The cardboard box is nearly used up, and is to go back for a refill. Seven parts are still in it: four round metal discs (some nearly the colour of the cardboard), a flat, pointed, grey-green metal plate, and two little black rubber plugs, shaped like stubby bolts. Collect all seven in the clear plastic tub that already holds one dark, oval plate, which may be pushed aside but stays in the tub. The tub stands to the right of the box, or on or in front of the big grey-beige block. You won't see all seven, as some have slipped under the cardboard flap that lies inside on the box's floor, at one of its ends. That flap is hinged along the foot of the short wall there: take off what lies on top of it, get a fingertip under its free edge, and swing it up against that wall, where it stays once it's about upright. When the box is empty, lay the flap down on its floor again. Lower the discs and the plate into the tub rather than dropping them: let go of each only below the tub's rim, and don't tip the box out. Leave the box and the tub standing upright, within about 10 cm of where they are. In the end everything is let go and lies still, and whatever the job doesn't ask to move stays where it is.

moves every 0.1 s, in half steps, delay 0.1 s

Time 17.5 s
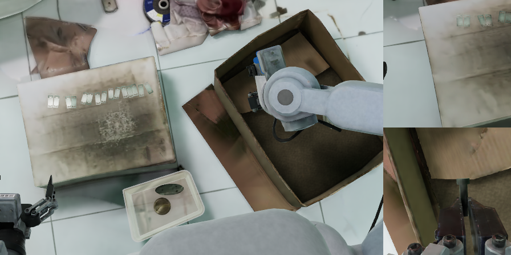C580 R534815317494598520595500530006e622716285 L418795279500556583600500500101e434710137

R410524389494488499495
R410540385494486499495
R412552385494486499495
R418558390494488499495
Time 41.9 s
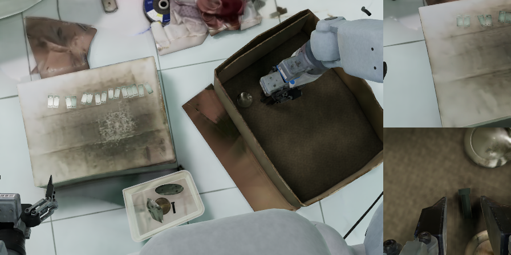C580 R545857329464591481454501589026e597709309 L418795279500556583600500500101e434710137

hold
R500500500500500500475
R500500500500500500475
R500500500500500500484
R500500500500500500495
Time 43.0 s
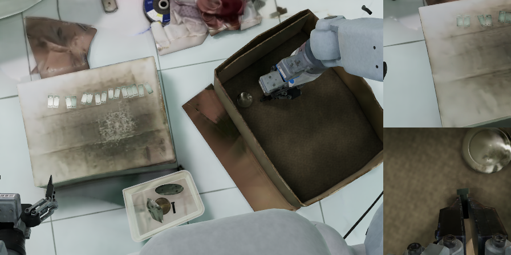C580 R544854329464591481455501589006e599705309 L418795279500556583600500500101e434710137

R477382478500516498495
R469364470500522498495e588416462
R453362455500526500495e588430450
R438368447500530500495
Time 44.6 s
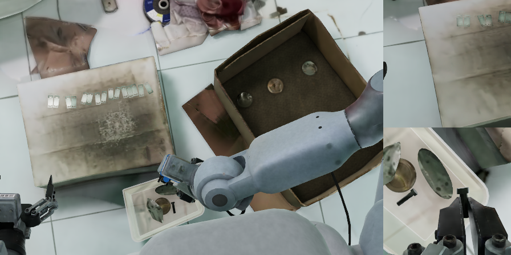C580 R490839273476596511543500590006e587731299 L418795279500556583600500500101e434710137

R470582460498508498495e432542484
R485574481
R501554494
R500534498
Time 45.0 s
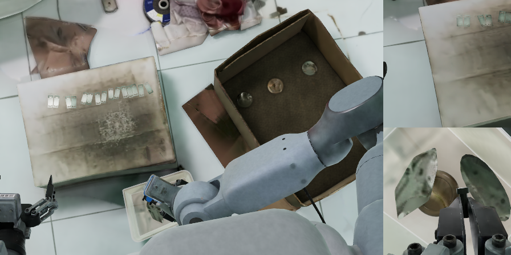C580 R485851268477597511546501589006e577740295 L418795279500556583600500500101e434710137

R500514500
R500506500
hold
hold
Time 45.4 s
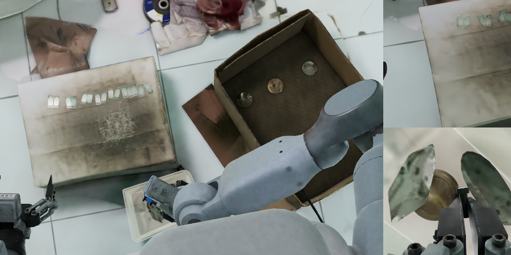C580 R485854268477597511546500589006e576741294 L418795279500556583600500500101e434710137

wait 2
R500500498500500500540
R500498498500500500540
R500488500500500500540
R502476502500500500525
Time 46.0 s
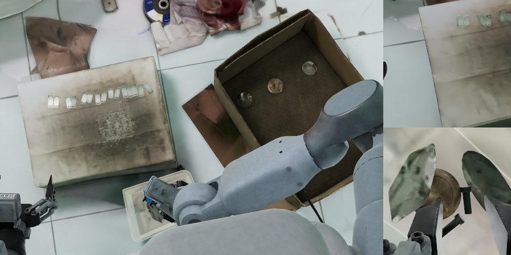C580 R485854267477597511546500589044e577740295 L418795279500556583600500500101e434710137

R511450516500500500512e516468527
R523428532502500500505e530452540
R538412559504500503500
R553408570501498504500
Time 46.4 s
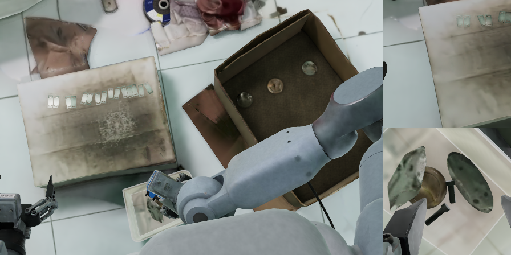C580 R490842272477597511546500589056e583732299 L418795279500556583600500500101e434710137

R562410586503498507500
R561412590505500507500
R567418593505500507500e583384523
R569424595505498507500e581376514
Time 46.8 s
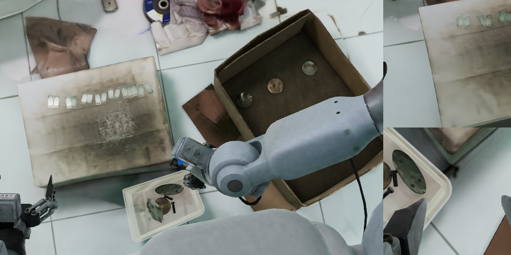C580 R502826289473595512545502589056e601714303 L418795279500556583600500500101e434710137

R577436607505498505500
R581448607505498505500
R582468610505500507500
R584484610505502505500
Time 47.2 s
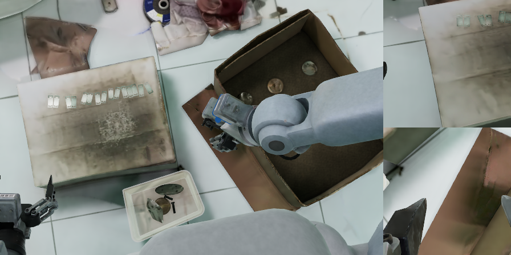C580 R515816306468594514543502590056e614696302 L418795279500556583600500500101e434710137

R580516601506502503500e532458481
R568538589506502503500e511478494
R556576565504500503500
R544602548
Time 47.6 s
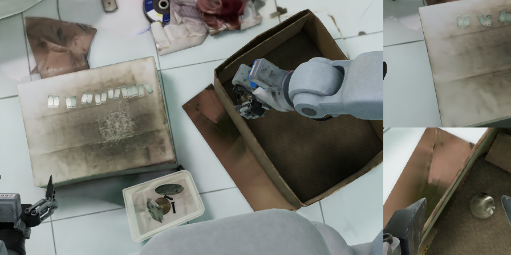C580 R528822326463591517542500591056e619692299 L418795279500556583600500500101e434710137

R531614522
R517610509500502500500e471572503
R510590502e478566496
R508576499
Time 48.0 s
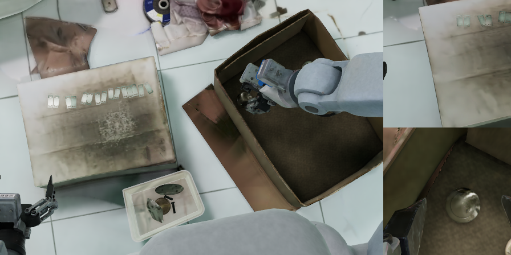C580 R532840328462591517542501591056e615700301 L418795279500556583600500500101e434710137

R501546504
R501528504
R503512505
R502504502
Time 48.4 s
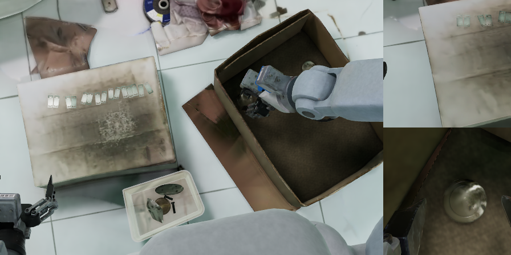C580 R532849328463591517543501590056e612707301 L418795279500556583600500500101e434710137

hold
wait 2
R499510504
R499522504
R500532502
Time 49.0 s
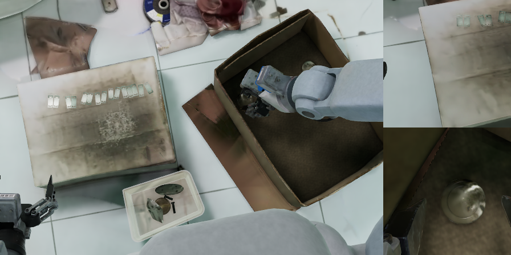C580 R532851329462591517543501590056e610708301 L418795279500556583600500500101e434710137

R502538500
R502530500
R504520501
R502508502
